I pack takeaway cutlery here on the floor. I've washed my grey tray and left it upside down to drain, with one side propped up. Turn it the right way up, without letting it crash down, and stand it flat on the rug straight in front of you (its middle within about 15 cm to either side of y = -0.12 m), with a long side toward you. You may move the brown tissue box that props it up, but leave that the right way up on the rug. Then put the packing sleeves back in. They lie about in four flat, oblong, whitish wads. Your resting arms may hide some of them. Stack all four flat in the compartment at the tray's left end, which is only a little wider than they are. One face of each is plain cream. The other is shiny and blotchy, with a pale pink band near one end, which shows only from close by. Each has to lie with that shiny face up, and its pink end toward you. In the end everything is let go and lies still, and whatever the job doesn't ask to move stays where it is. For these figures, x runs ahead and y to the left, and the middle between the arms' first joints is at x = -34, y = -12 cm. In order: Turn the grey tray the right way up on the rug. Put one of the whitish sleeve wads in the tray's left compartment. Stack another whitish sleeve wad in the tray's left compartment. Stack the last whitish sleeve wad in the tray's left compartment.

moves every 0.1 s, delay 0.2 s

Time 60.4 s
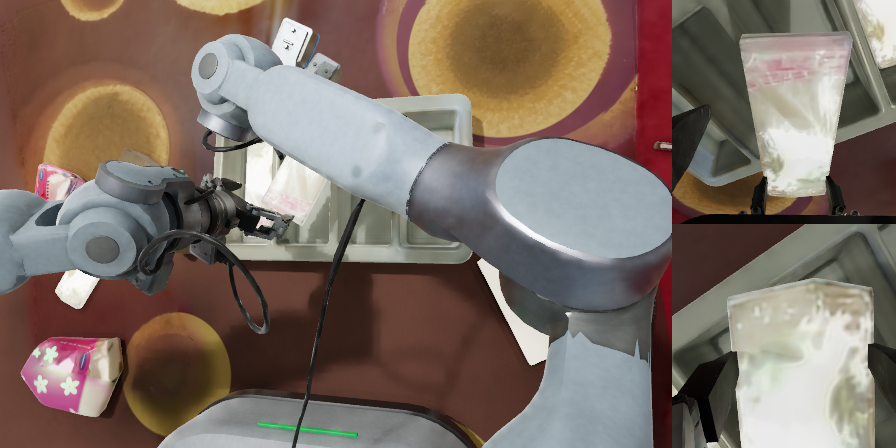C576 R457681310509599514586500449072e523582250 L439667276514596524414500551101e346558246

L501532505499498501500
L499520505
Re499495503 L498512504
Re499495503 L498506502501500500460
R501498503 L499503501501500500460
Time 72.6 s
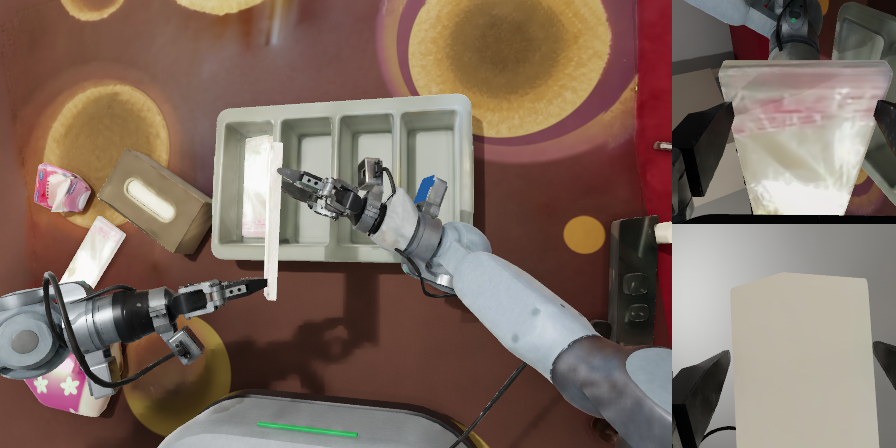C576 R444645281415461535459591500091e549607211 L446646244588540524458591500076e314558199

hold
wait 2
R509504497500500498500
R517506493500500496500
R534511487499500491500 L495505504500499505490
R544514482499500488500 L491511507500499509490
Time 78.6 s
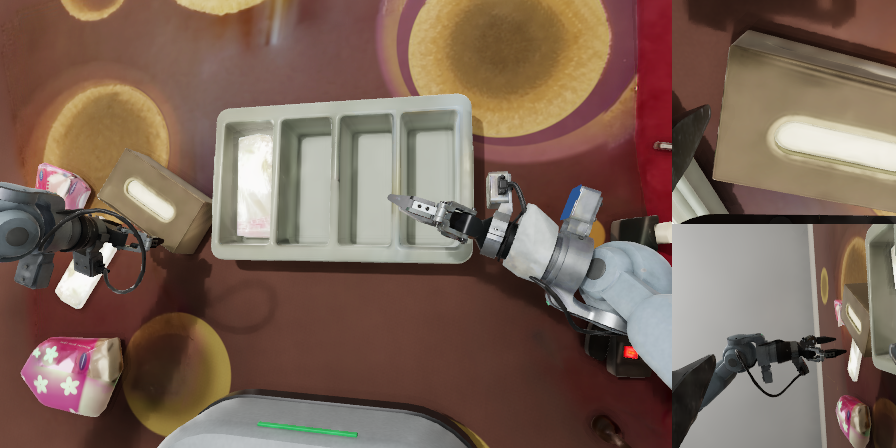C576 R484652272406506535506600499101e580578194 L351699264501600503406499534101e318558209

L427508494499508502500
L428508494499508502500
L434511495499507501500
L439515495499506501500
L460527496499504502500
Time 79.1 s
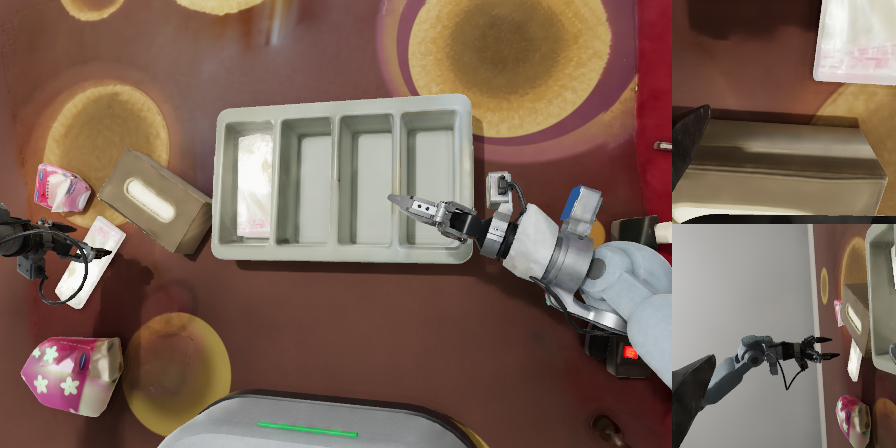C576 R484652272406506535506600499101e580578194 L318704262501600501413500549101e317556208

L476536496
L493531497
L494522497
L495510499
L499503500
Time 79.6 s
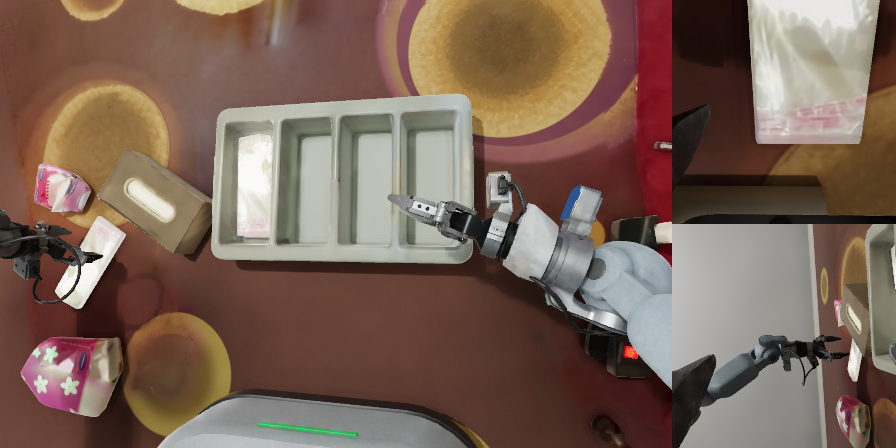C576 R484652272406506535506600499101e580578194 L307717260500600500415499553101e321564214

hold
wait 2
L499505502
L497511501
L497516500
L496518500
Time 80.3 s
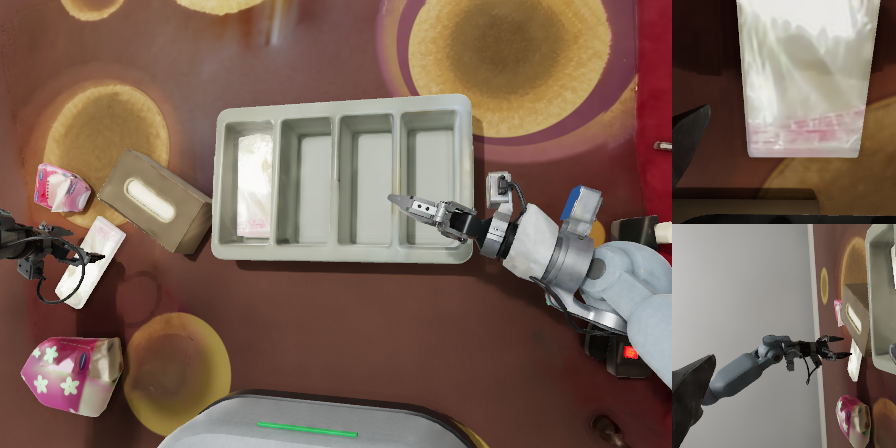C576 R484652272406506535506600499101e580578194 L307720261500600501415499553101e323567216

L496514500
L497509500
L498503500500500500460
L500501501500500500460
L500500501500500500460
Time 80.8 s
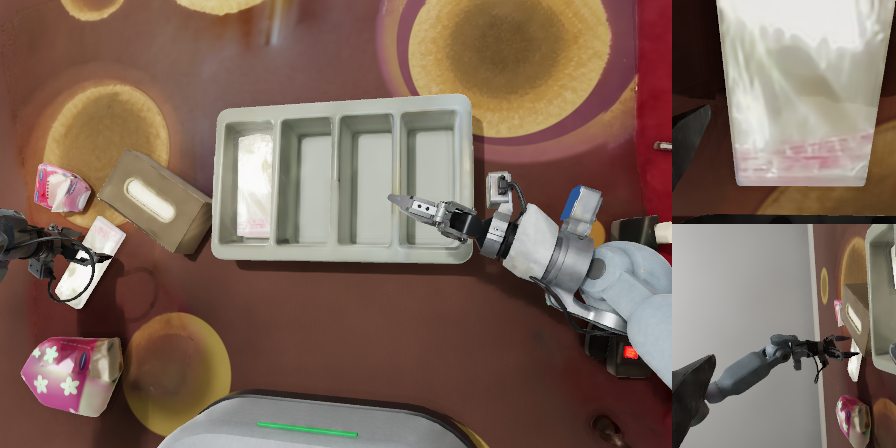C576 R484652272406506535506600499101e580578194 L306726260500600500415499552083e327573218

L500500501500500500460
L500500501500500500460
L501500500500500500460
L501491500
L500483500
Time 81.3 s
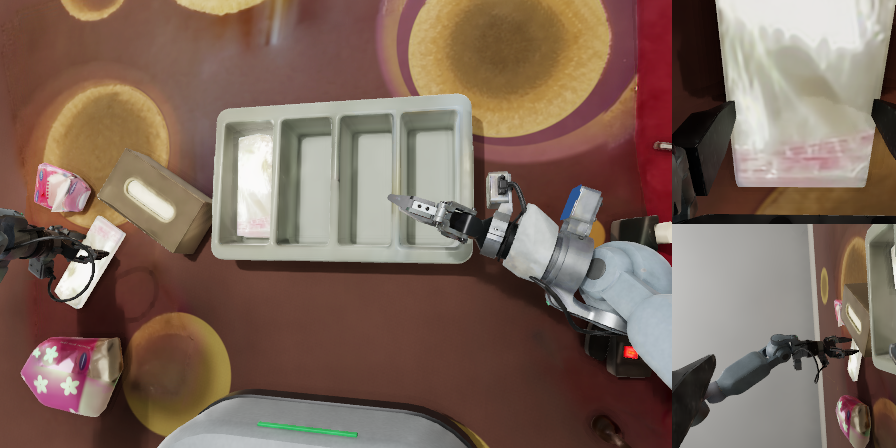C576 R484652272406506535506600499101e580578194 L306726261499600500415499552074e325571217

L500464502
L502451501
L510452504501493498490
L518460505502487498490
L527472507503479498490
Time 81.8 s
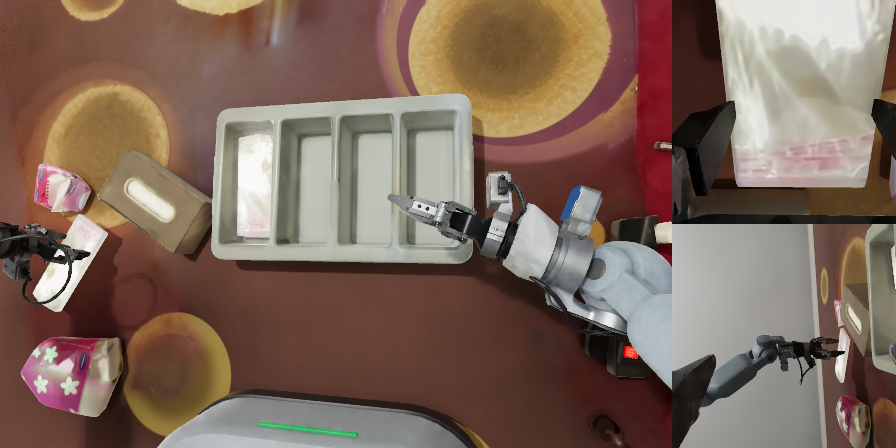C576 R484652272406506535506600499101e580578194 L305709260499600500412499548074e319560211

L532482508503472497490
L536489507503469496490
L534491506503467496490
L534492504502467496490
L534493505502467496490
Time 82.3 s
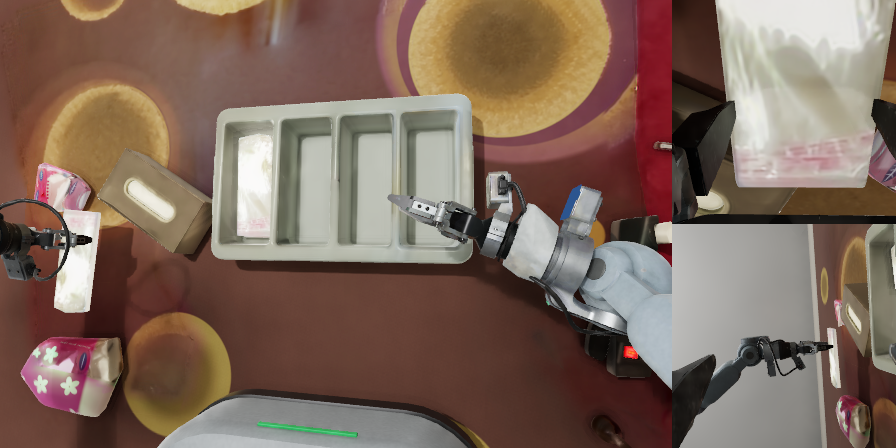C576 R484652272406506535506600499101e580578194 L320699264502600506401503490074e315554202

L534493505502467495490
L533492504502466495490
L532492504501466495490
L534492505501467494490
L534492506501467494490
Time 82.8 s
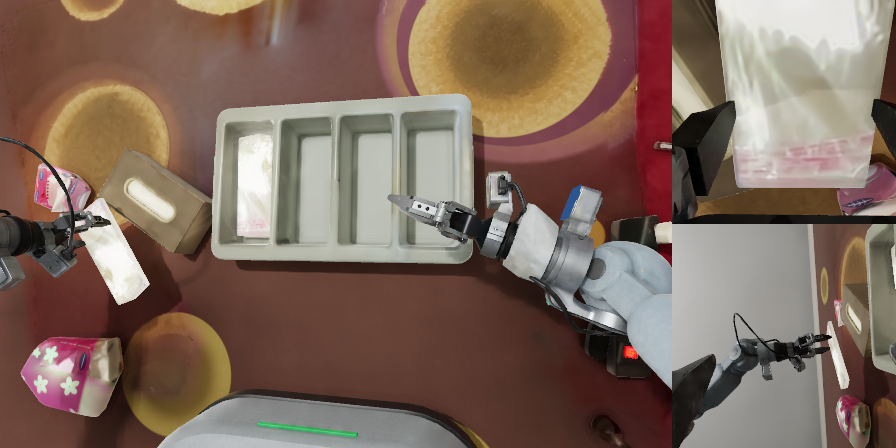C576 R484652272406506535506600499101e580578194 L336695267505599511428512431074e314554199

L534492504501467494490
L534492504501467493490
L534492504501467492490
L533492506501467492490
L534493505500467492490e501510497
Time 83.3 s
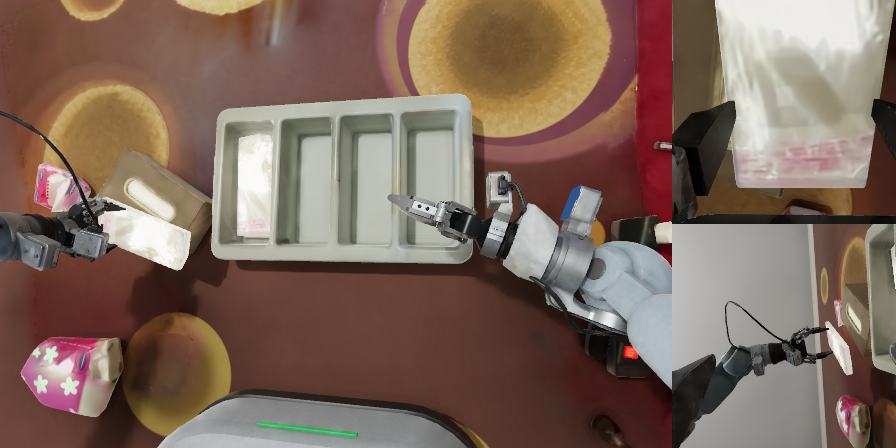C576 R484652272406506535506600499101e580578194 L350692269508598517480518404074e314555198

L535493505500468492490e502513498
L536493505500467491490
L537493506498467492490
L539493506496468492490
L543494508494469494490
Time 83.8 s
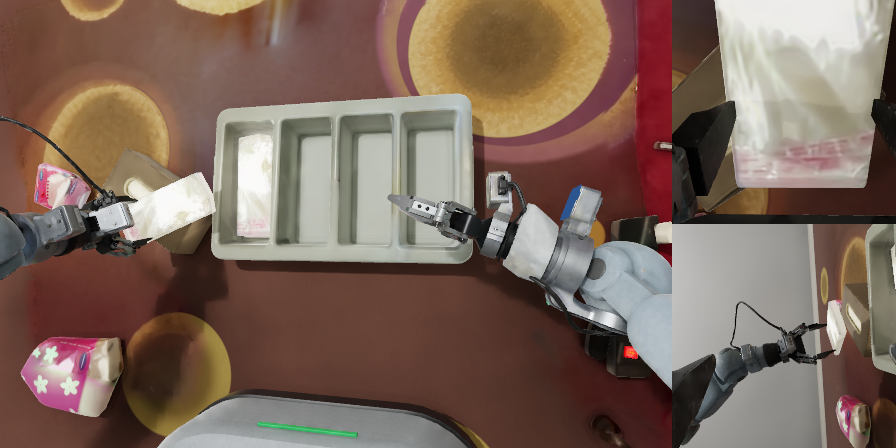C576 R484652272406506535506600499101e580578194 L366689272509597521545515412074e315559201

L542495508492469495490
L540495510489467499490e526481569
L542495511487463501490e532494565
L547496511485461504490e540506563
L552496511483459505490e547512562
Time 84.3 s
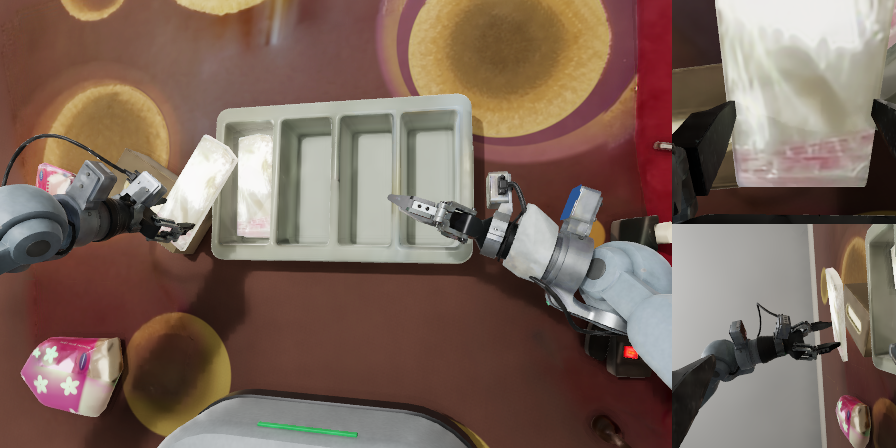C576 R484652272406506535506600499101e580578194 L388687274510599513584499445074e324561219

L553500510483460506490e552516559
L551503511485463506490e554518552
L533513509491477505490e540517533
L510522508498493502490
L493518501499497502490
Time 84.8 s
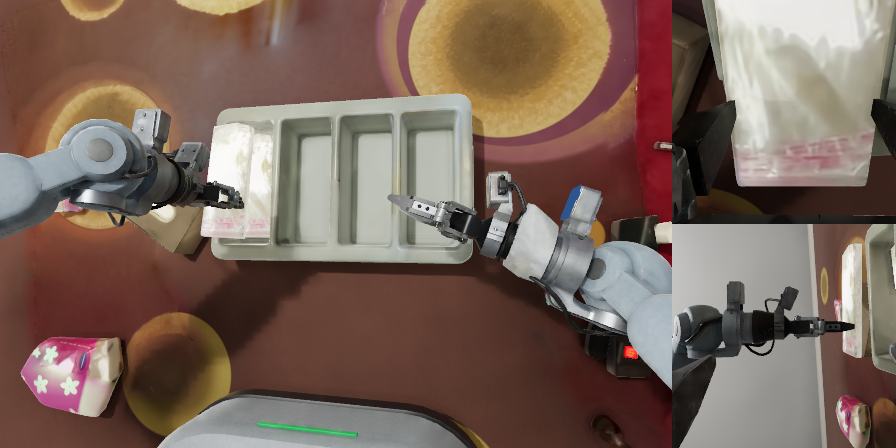C576 R484652272406506535506600499101e580578194 L410690278501600493600498498074e341566240

L496506499
hold
hold
hold
L500505501
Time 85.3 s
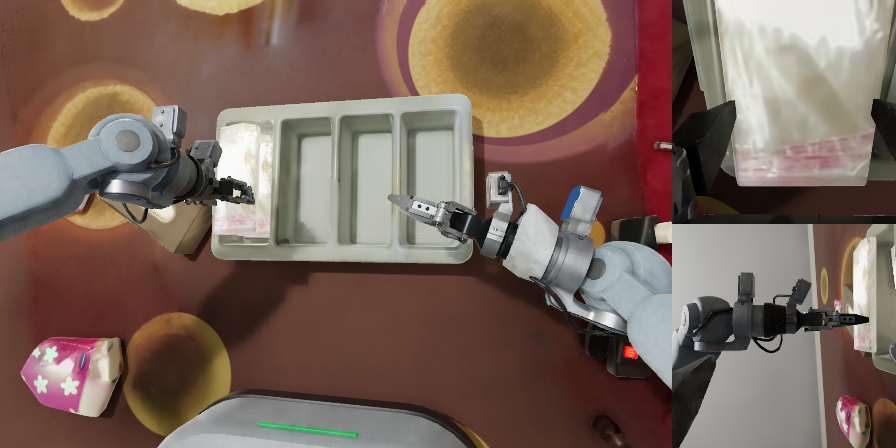C576 R484652272406506535506600499101e580578194 L409693277500600493600500500074e346569242

L500511501
L499522500
L498530499500501500490
L497530497
L496525497
L497520499e510504506
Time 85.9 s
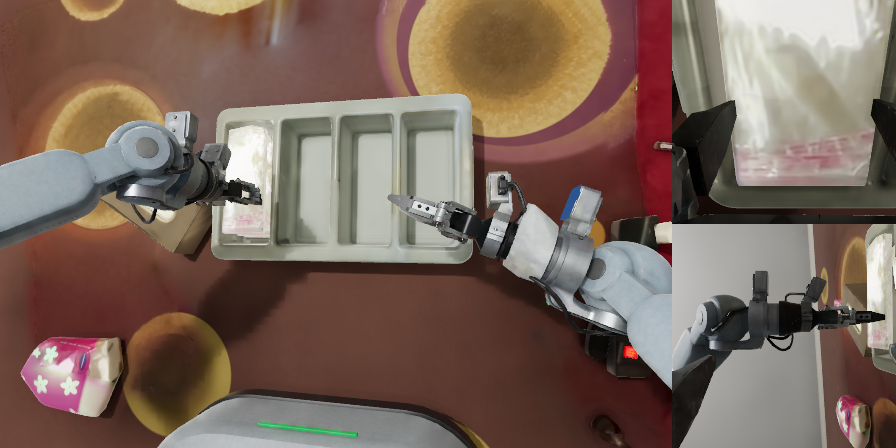C576 R484652272406506535506600499101e580578194 L409703278501600493600499499074e349573243

L498518499e511501507
L497512500
L497508501
L498505501500500500514
L498503499500500500506
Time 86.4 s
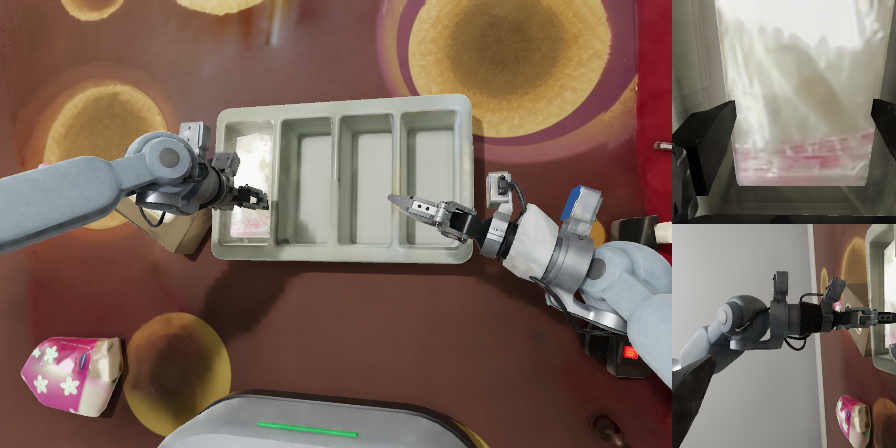C576 R484652272406506535506600499101e580578194 L409711277501600493600499499074e352575244

L498501499500500501505
hold
hold
hold
L500492499
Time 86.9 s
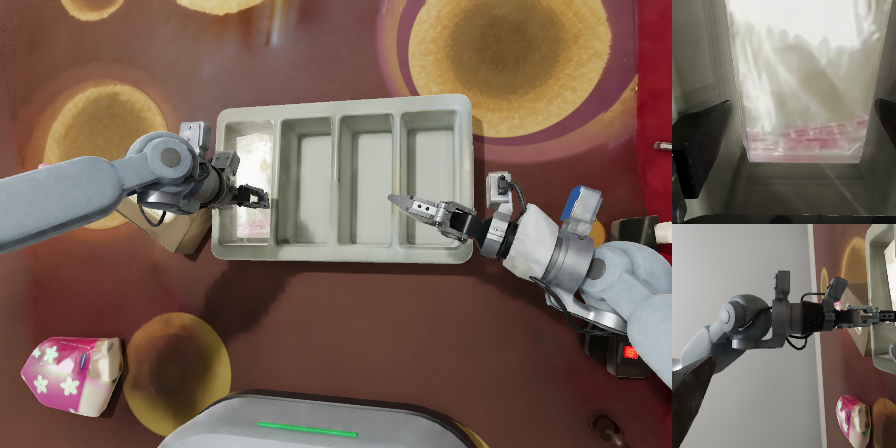C576 R484652272406506535506600499101e580578194 L409711278500600493600500499081e352575244

L500482500
L500462503
L501447503e481468499
L490443500501501499521
L477447494501501499521
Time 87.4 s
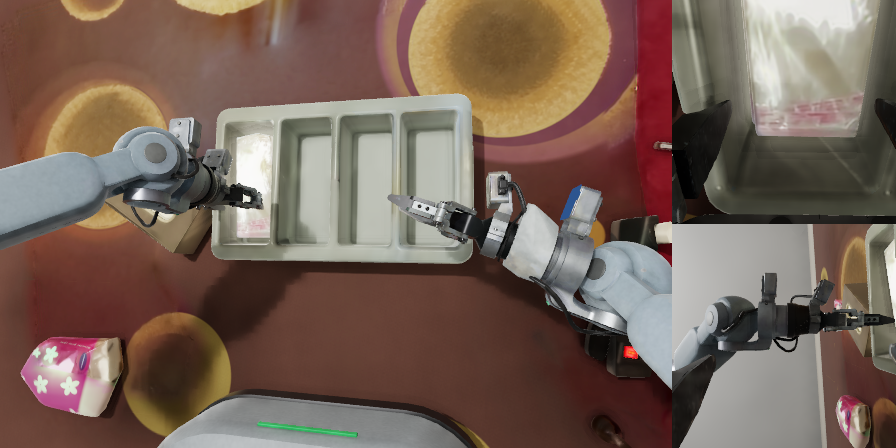C576 R484652272406506535506600499101e580578194 L408698277500600492600500500081e347569242

L471463491500500500515
L478475492
L489488494
L496495498
hold
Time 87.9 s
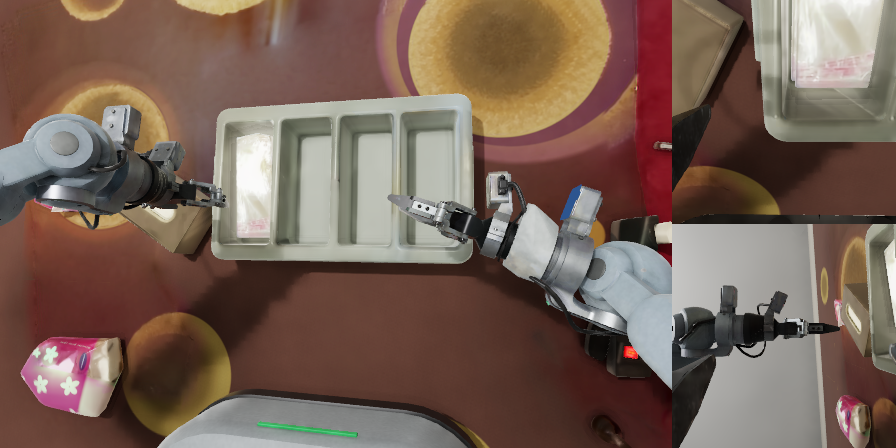C576 R484652272406506535506600499101e580578194 L397681274500600493600500500101e336558237

hold
hold
hold
hold
hold
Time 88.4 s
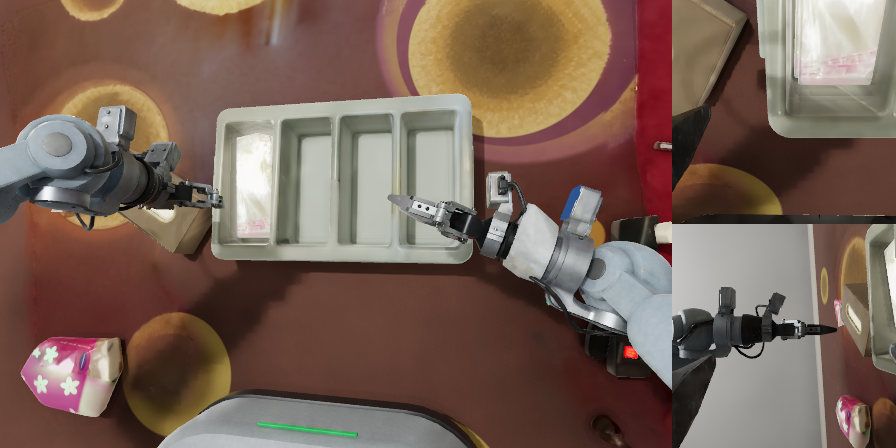C576 R484652272406506535506600499101e580578194 L398681274500600493600500499101e335557236

hold
hold
hold
hold
hold
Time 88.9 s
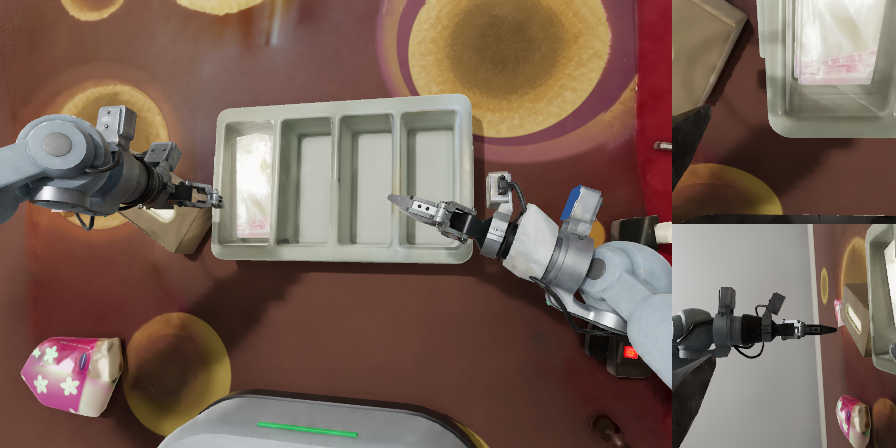C576 R484652272406506535506600499101e580578194 L398681274500600493600500499101e335557236

hold
hold
hold
hold
